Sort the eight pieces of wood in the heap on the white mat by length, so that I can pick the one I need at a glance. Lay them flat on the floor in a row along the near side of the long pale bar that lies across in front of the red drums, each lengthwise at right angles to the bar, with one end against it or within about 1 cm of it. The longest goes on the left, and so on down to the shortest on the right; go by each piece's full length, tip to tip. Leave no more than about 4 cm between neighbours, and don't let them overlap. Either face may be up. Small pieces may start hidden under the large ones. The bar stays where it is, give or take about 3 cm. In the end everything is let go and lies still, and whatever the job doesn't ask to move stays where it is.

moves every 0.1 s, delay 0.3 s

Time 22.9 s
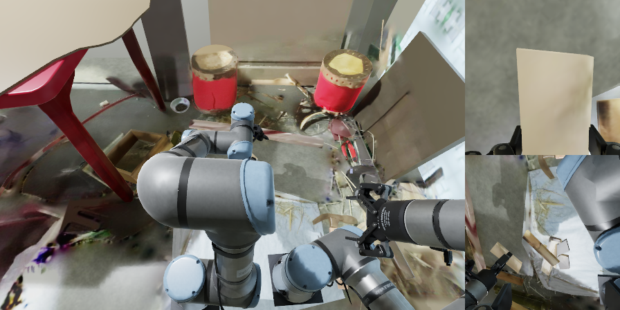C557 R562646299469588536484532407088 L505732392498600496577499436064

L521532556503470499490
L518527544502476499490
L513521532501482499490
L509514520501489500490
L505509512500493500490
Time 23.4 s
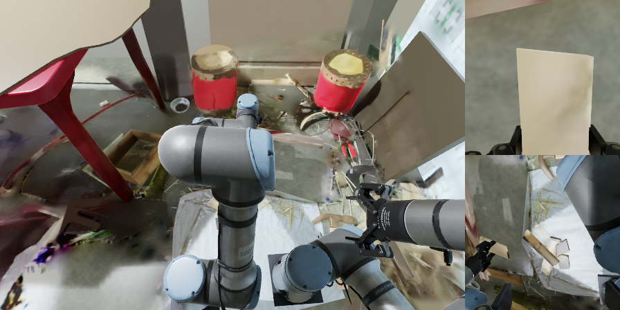C557 R562646299469588536484532407088 L511741413500600499595500468064

L503506506500497500490
L501504503
L500503501
L500502501
hold
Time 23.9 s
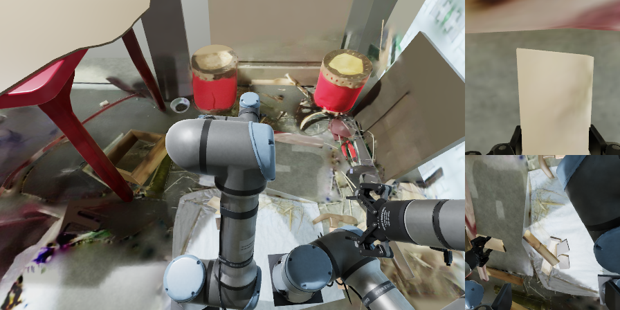C557 R562646299469588536484532407088 L513744418500600500597500477064

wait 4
L500505502
L501511504
L501515505
L501517505
L501517503
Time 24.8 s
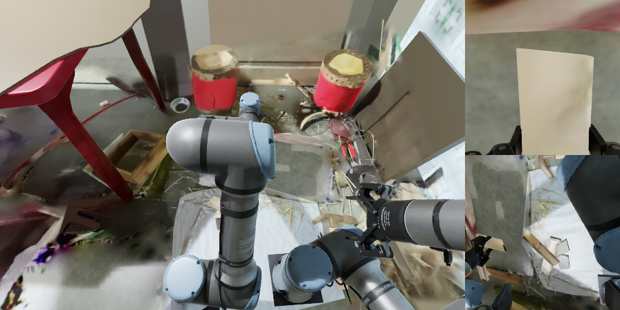C557 R562646299469588536484532407088 L513746418500600500597500477064

L501514502
L501511501
L500508500500500500514
L500506500500500500509
L500504499500500500509
